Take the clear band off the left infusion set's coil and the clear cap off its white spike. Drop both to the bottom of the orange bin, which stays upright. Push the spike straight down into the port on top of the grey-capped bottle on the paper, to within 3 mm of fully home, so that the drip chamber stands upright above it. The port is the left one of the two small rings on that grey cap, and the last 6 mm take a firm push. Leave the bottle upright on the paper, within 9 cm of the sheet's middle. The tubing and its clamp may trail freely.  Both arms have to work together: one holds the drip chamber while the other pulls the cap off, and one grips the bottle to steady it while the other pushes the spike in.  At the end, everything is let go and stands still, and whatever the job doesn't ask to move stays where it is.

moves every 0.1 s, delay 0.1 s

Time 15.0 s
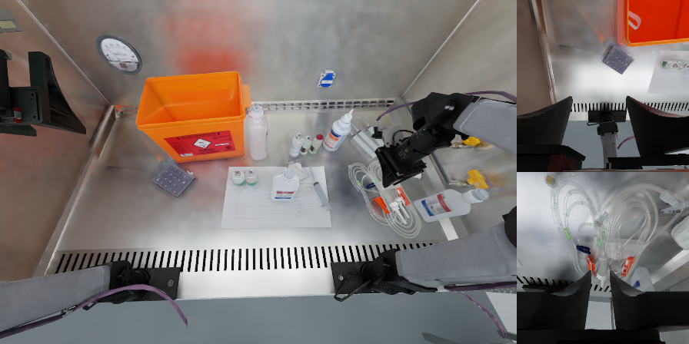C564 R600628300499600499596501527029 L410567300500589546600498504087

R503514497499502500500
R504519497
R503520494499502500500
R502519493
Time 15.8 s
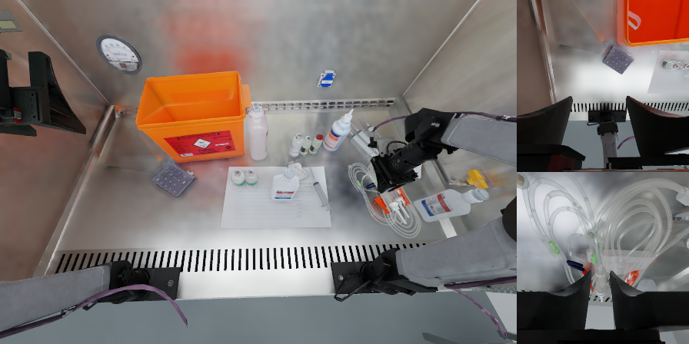C564 R602638298500600499597501525029 L410567300500589546600498504087

hold
hold
R500500500500500500470
R500500500500500500470
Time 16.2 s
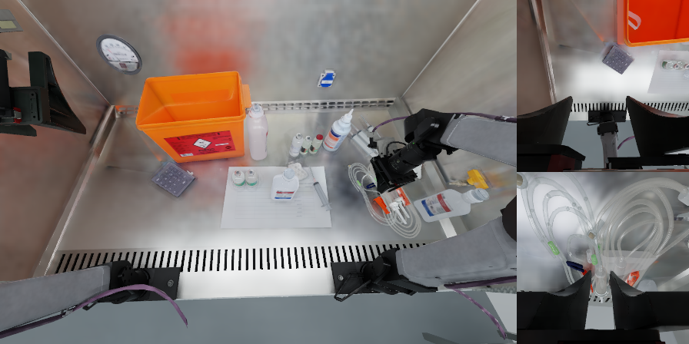C564 R602638298500600499597501525017 L410567300500589546600498504087

R500500500500500500483
R500500500500500500483
R500500500500500500483
R500497500
R500494500
R500487500
R500480501
R498466504504499500490
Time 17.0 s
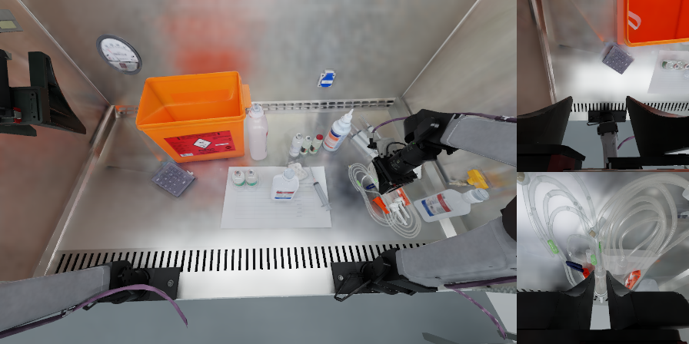C564 R601638296498600495597503525017 L410567300500589546600498504087

R497453511509498500490
R492438514514497501490 L505500500501502499500
R486429515517495502490 L509501500503504499500
R475425514521492505490 L519502499507508497500
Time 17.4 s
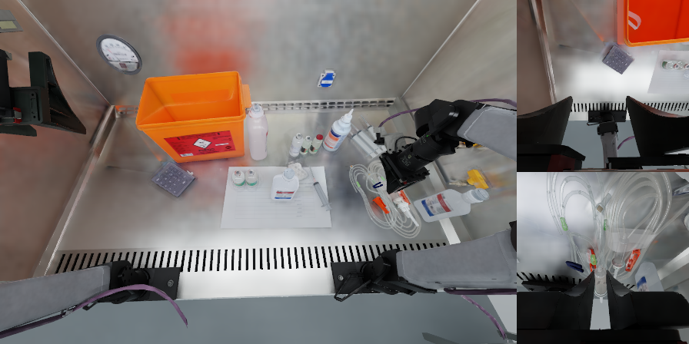C564 R600623295499600499597502526017 L410568300500589546600498504087

R466423514524490508490 L530500497510512495500
R456423513526487512490 L544499494514517492494
R449424512528485515490 L553500495517522491494
R442429509529482519490 L563502493518526489492
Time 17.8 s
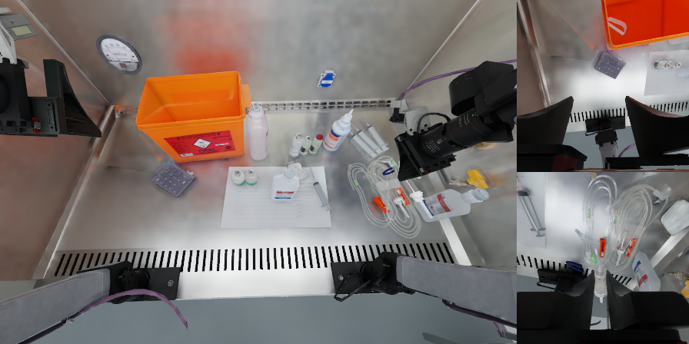C564 R590601297491598520593501537017 L420569301511580558599494490082

R437432506530480522490 L570504492519529488495
R433434504530478524490 L573505490520530487493
R429434501530477525490 L573506488519530487500
R428434500530476526490 L572506487518530487494
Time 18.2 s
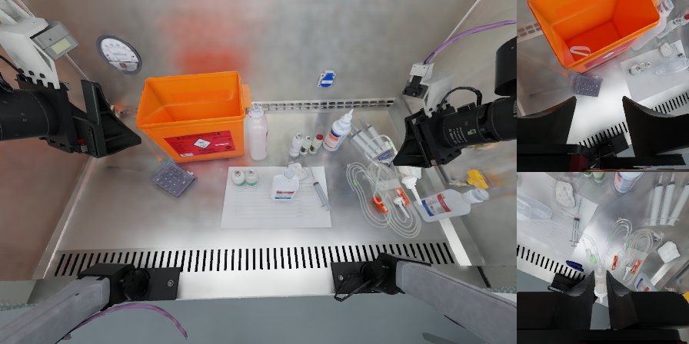C564 R573585298467585542583505555017 L443570300539560570590492457073

R428433499530476527490 L571507487517530487500
R429436495527477528490 L570509486515529487494
R429439490524477528490 L568510485514529488495
R431449485520478529490 L566511484512527488494
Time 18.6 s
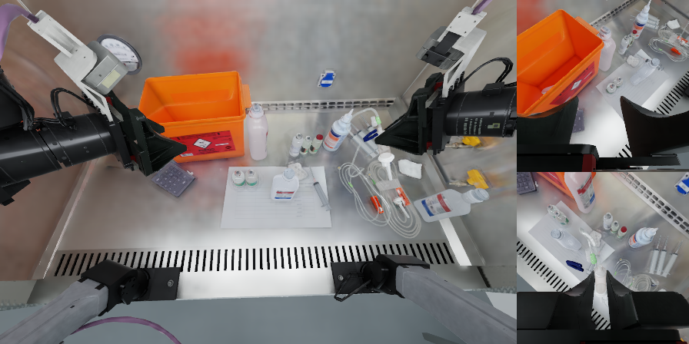C564 R554566303440557556567498574017 L466572300568535564570496429066

R434461480515478529490 L564512484510526489500
R439474478509479529490 L562514484507525489500
R442480477505479528490 L561517486505524489500
R449487476501480526490 L555519486502522490500
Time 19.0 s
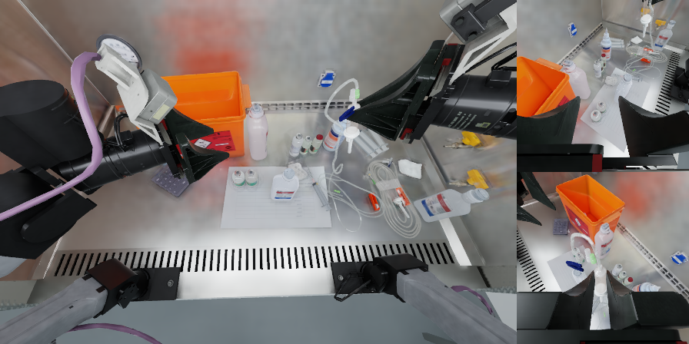C564 R535555303417522552552492585017 L488573298587514548548502412063

R454491476499481523490 L550519486499520492500
R463494477497484519490 L542516487498517493495
R469496479496486516490 L536513488498515494495
R478496482495489512490 L525512489498512496500
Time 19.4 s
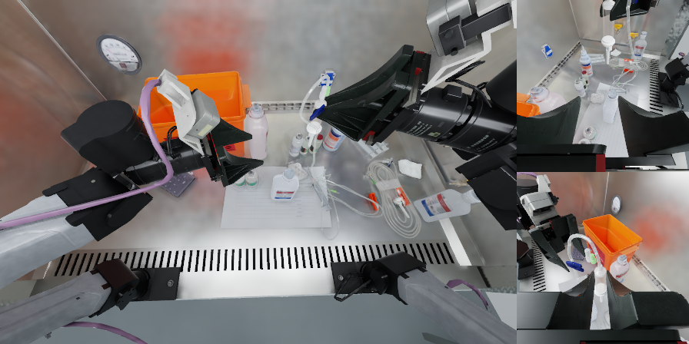C564 R522553301408499539539494592017 L503576296595503532532502405058

R483497485495491508490 L518510491498509498500
R489498488495494505490 L511508492498506499500
R493498489496495503490 L506505493498505500500
R496497490497496502490 L504504494498503500500
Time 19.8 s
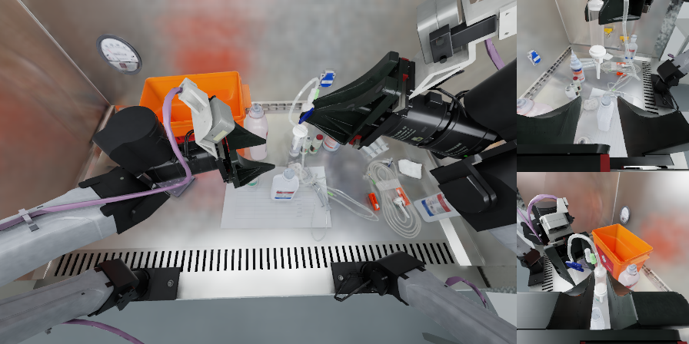C564 R518553299406494535535499594017 L507577295596501526526501404058

R497496491498496502490 L503504495499503500500
R497496491499496501490 L503504496
R497497491499497501490 L503504496
R497497493 L502504497
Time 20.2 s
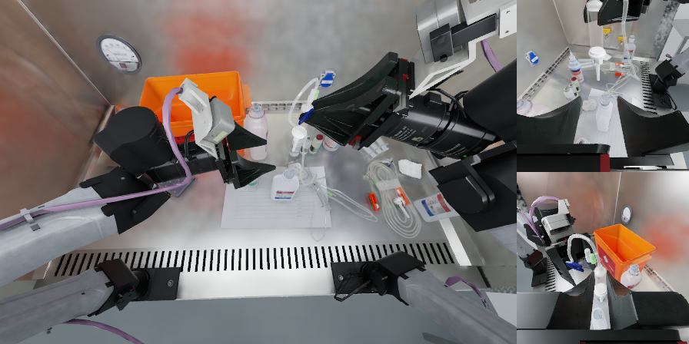C564 R518553299406494534534501594017 L507578295597501525525500403058

R498497494 L501503498
R500497496
R500497497
R500499498
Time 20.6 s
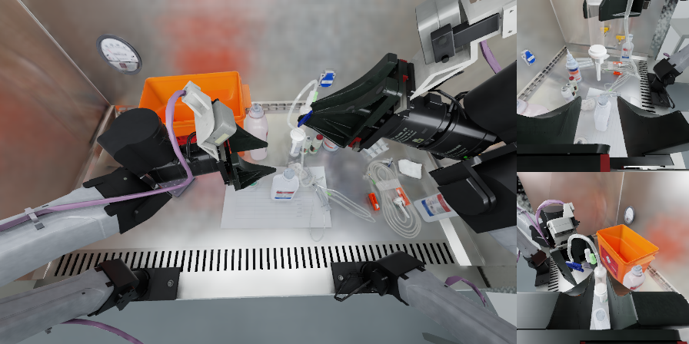C564 R518552297406493532532501595017 L507579294597501524524500403058

hold
hold
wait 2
L504499501500500500494
L509499502500500500494
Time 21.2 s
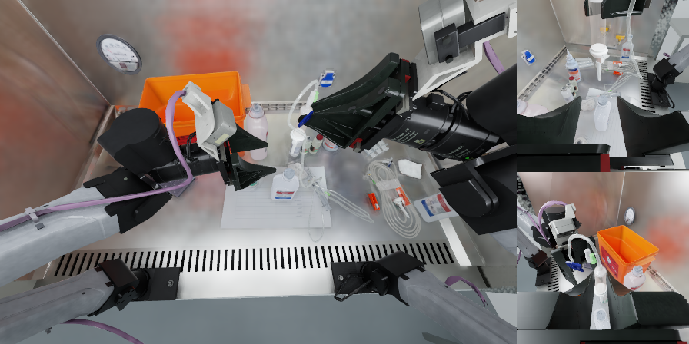C564 R517552297406493532532501595017 L508579294597501523523500403056

L518498505500499500485
L525493510501498499488
L528486514502497498484
L527479517504496497490
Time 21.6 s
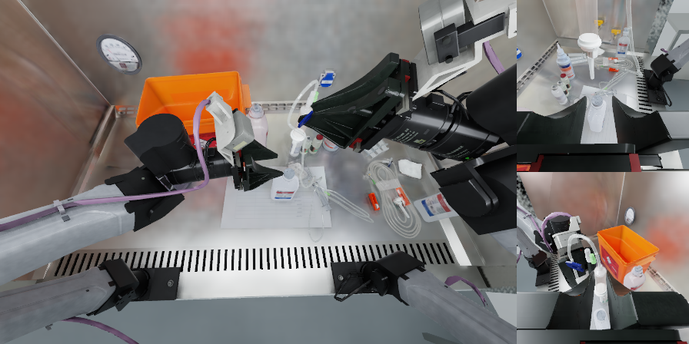C564 R517552297406493532532501595017 L515584293598505520520497402037

L520478515504496497492
L514479513504496497500
L507480511504496496494
L505481510504496497495
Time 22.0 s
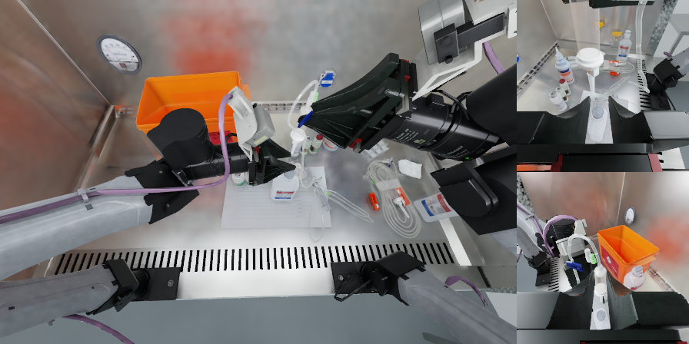C564 R517552297405493532532501595017 L520583295598505520521497402027

L503482509503497497492
L503482509503497497494
L503482509503497497492
L504482509503497497495
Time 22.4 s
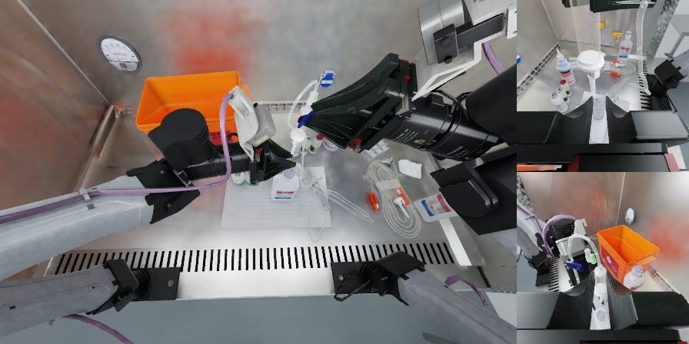C564 R517552297405493532532501595017 L520582295598504521522498402018

L503485507502498498488
L502491504501499499490
L501496502
L501496502
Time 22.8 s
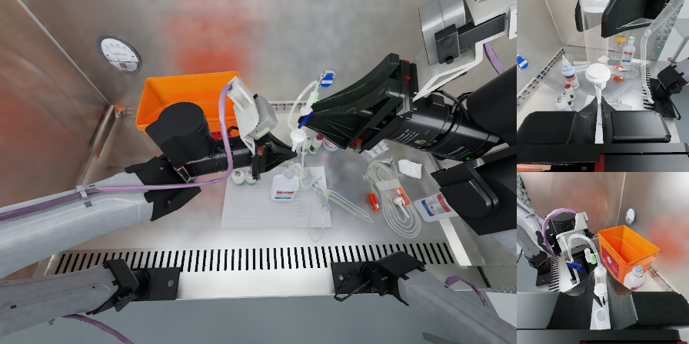C564 R517552297405493532532501595017 L520579297597502523523499403005

L501496501
L501496501
L501496501501500499506
L500496501
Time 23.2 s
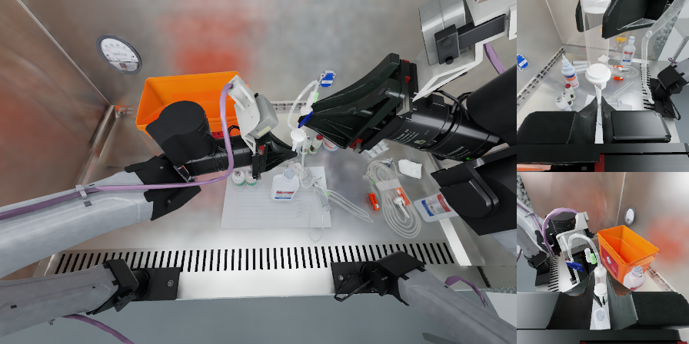C564 R518552297406493532532500595017 L521579297597503524524499403005

L500497500
L500497500
L500497500
L500497500
L500497500
L500497500
L500497500
L500497500
L500498500
L500498500
L500498500
L500498500
hold
L500498500
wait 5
L500501500
L500504500
L499509500
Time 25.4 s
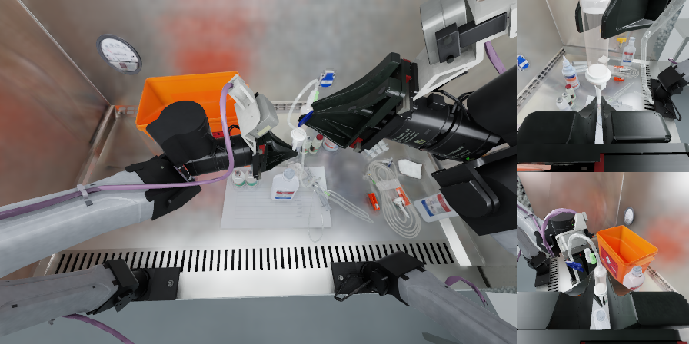C564 R518551297406493533533501594017 L521579297597501524524500403005

L499515499
L498525499
R499501498 L497533498498500502500
R499501498 L497541497496500504500
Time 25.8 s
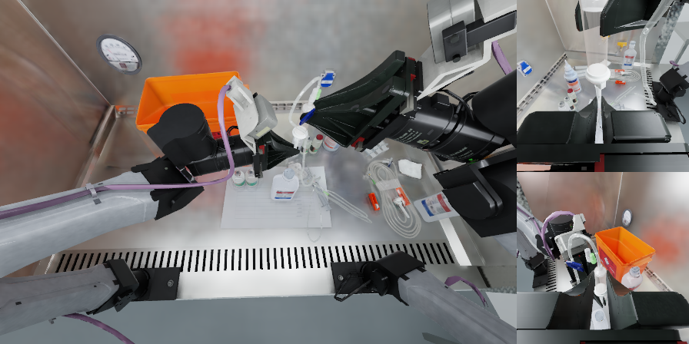C564 R518551297406492534534499594017 L522578298597496524524503403005

R499501498 L496549497494500506500
R499501497 L495553497493500507500
R499499497 L495555496492500508500
R499498497 L495554495491500509500
